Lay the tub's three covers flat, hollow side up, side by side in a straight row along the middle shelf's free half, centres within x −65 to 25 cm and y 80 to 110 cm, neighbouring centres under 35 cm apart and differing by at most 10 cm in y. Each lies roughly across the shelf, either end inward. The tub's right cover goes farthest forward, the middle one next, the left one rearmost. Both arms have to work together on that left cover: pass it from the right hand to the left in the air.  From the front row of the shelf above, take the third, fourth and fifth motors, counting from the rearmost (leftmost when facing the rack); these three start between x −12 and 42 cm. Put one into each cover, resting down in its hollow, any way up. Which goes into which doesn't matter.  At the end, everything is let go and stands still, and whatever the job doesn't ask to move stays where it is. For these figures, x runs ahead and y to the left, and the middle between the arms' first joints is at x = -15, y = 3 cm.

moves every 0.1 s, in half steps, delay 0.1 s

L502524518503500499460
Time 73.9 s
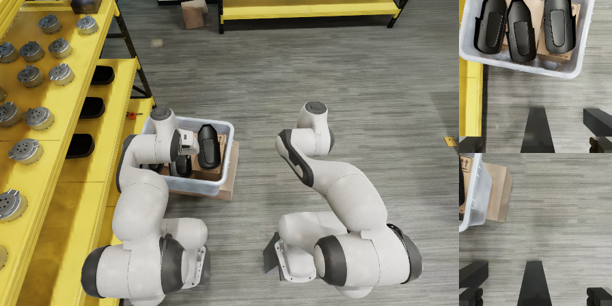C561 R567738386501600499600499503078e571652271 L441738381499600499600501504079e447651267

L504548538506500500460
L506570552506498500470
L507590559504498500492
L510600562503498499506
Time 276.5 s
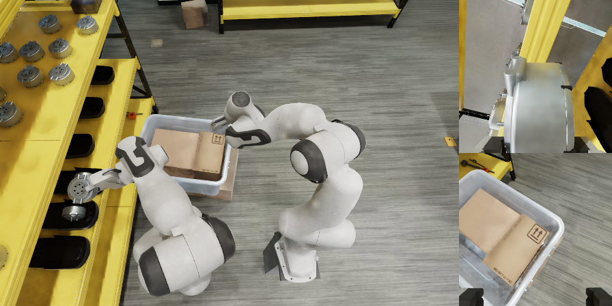C561 R496756437484594530588500547076e564653341 L370723337413516454498593535044e472653276

L441582507542484502490
L441572509538486502490
L438576510540486503490
L436580509542484503490
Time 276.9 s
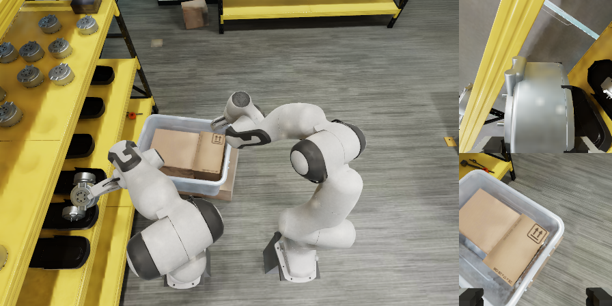C561 R496756437484594530588500547076e564653341 L366735336415525454497586552044e465648285

L438574510537486504490
L438580504540484503490
L437586497542484503490
L444574495537484504490
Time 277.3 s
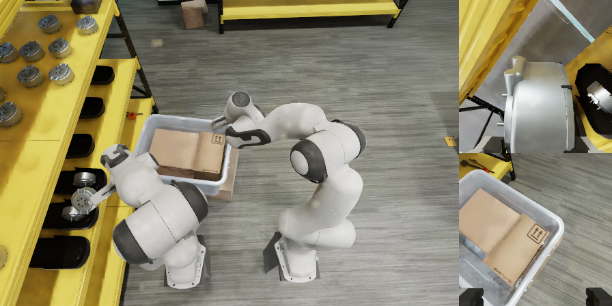C561 R496756437484594530588500547076e564653341 L361746336417533456494574567044e457646293

L445576483540484503490
L447580475544484502490
L453564477538486502490
L459562462540484503490
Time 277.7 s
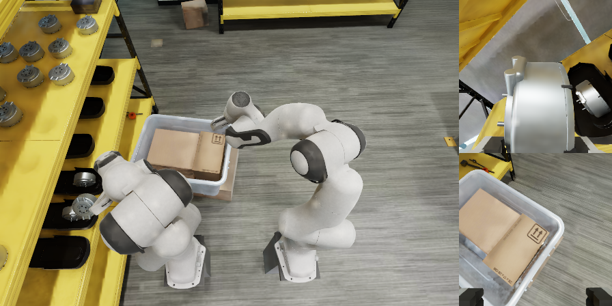C561 R496756437484594530588500547076e564653341 L357757333419541459491561579044e449644298

L463564451543482504490
L467552457537484504490
L476552441538484502490
L483552429542484502490
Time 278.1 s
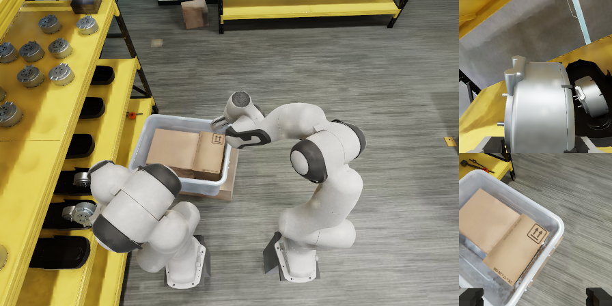C561 R496756437484594530588500547076e564653341 L354765327420547463487546588044e445644299

L486544432538484502490
L493544420538482502490
L494540416540482503490
L495538421538484502490
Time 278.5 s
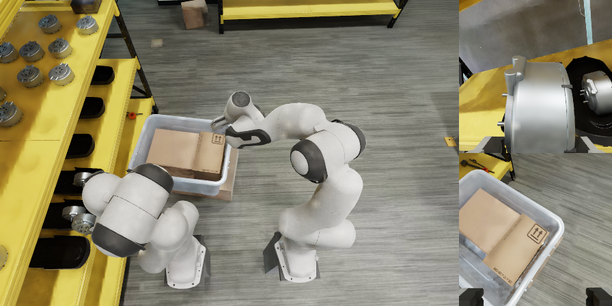C561 R496756437484594530588500547076e564653341 L354770318421553469483529594044e443644298

L491540415539482500490
L484544410540482501490
L480542415539482500490
L455546429530484499490
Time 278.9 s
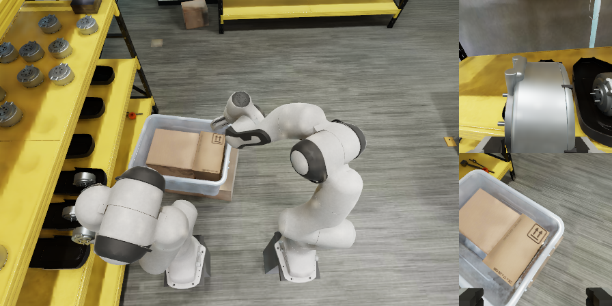C561 R496756437484594530588500547076e564653341 L355775307421557477479511597044e440645296

L428548444522486498490
L401550457519488497490
L414544466512488496490
L410554473507490494490
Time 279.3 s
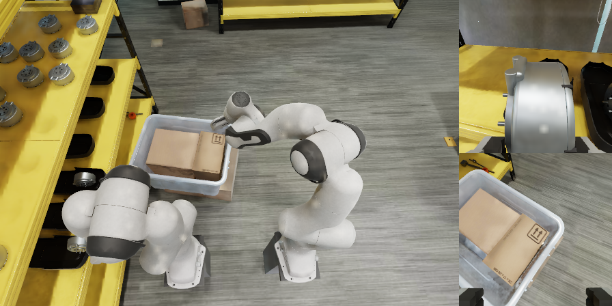C561 R496756437484594530588500547076e564653341 L347778302422559480476502597044e431646298

L408560477504492495490
L404560482506492496490
L411570486506494496490
L421574488505494498490
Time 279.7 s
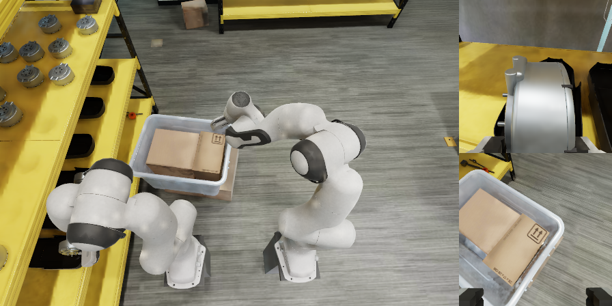C561 R496756437484594530588500547076e564653341 L337784300422559479475502597044e418649305

L435576491505494498490
L450564491505494498490
L459556490504494500490
L464546488504494500490
